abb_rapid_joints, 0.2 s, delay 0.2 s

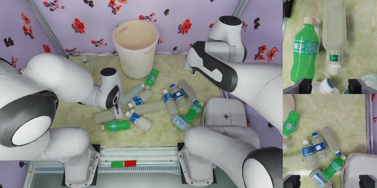R joints -1 -38 -1 -158 -1 121 45, 333 -317 319, 2 0 -100, -3 -100 0, 78. L joints 4 -7 -45 -166 -27 152 -72, 245 112 112, -16 -2 -99, 96 21 -16, 47. Camera -127 -27 938, 48 1 -87, -1 -100 -2
T_ROB_R: MoveAbsJ [-0.9,-38.2,-1.1,-158.4,-0.8,121.0,45.4], vmax, fine, tool0;
T_ROB_R: g_MoveTo 77.7;
T_ROB_L: MoveAbsJ [4.2,-7.2,-45.4,-166.3,-27.2,152.3,-72.4], vmax, fine, tool0;
T_ROB_L: g_MoveTo 46.8;

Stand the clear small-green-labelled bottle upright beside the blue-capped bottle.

T_ROB_R: g_MoveTo 78.0;
T_ROB_L: MoveAbsJ [-0.1,14.1,-32.0,-165.6,5.8,170.4,-94.5], vmax, fine, tool0;
T_ROB_L: g_MoveTo 49.1;
